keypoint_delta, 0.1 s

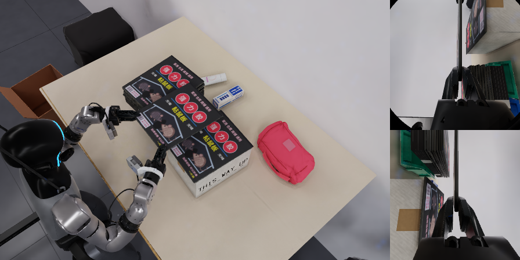R -98 946 553, 28 1 96, 1 -100 1, 7. L -194 946 680, 100 1 -1, -1 100 0, 7. Camera 1151, 0 84 55, 100 0 0

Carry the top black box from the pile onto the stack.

R480500538493492502493506502 L475500533500493508500507508
